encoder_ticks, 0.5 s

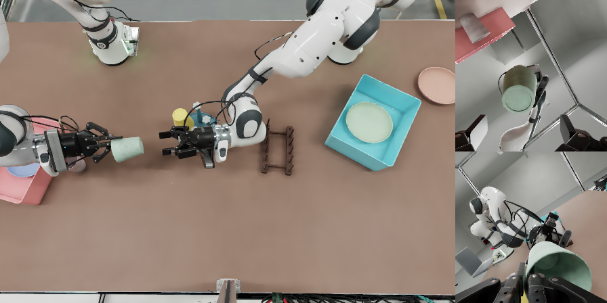R joints -8 28 -1 -110 71 82 -108, 540 -335 249, -20 97 -14, 84 9 -54, 5. L joints -37 58 -15 -75 -138 122 12, 545 -209 228, 22 -95 22, 81 30 50, 86. Camera 866 22 1032, -34 -2 -94, -1 100 -2
1962,2365,2032,799,2858,2986,822,5,1632,2708,1879,1189,480,3440,2180,86

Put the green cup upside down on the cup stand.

1964,2392,2058,829,2876,2956,801,0,1631,2710,1879,1195,480,3442,2181,86
